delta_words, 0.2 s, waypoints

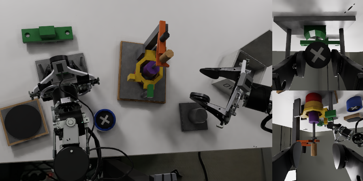R 286 509 120, -79 48 38, -44 -1 -90, 64. L -43 641 176, -23 54 81, -96 -1 -27, 47. Camera 707, 24 95 18, 97 -25 0

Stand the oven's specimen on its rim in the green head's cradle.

R right 1 down 1 away 1 tipaway 0 open 1 L right 0 tipaway 0 close 17
